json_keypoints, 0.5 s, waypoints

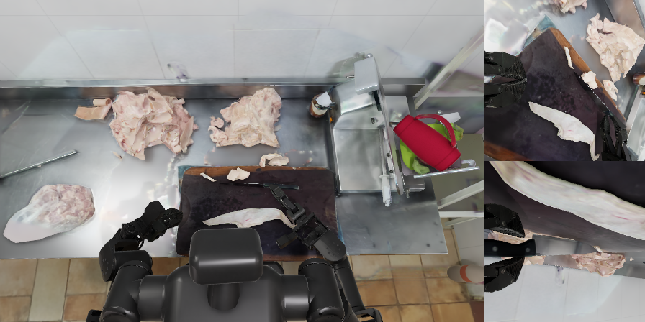R 381 -165 92, 78 59 -20, 9 21 97, 32. L 269 176 138, 43 -52 -74, -77 -64 0, 0. Camera 28 -32 1343, 35 -1 -94, -1 -100 1
{"right": {"points": [286.7, -235.6, 115.9, 378.5, -170.8, 66.6, 383.2, -159.8, 116.7]}, "left": {"points": [217.7, 238.3, 227.2, 261.3, 170.1, 138.0, 276.7, 182.9, 138.0]}}

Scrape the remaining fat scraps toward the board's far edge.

{"right": {"points": [319.5, -237.1, 104.8, 412.5, -167.4, 73.2, 414.0, -163.4, 92.7]}, "left": {"points": [217.8, 238.1, 227.3, 261.4, 170.0, 138.1, 276.7, 182.9, 138.1]}}
